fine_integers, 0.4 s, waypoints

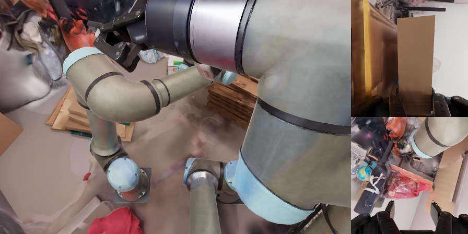R 85 127 1027, 57 76 -30, -81 46 -35, 60. L 607 -186 528, 80 -57 -18, 21 -2 98, 38. Camera -181 31 1202, 49 -1 -87, 1 -100 1
8525,12670,102729,-11560,15055,3793,5963,60667,-18557,52786,15480,9065,6092,3798

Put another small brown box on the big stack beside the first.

8526,12668,102724,-11549,15077,3800,6030,60683,-18545,52249,15502,9059,6076,0
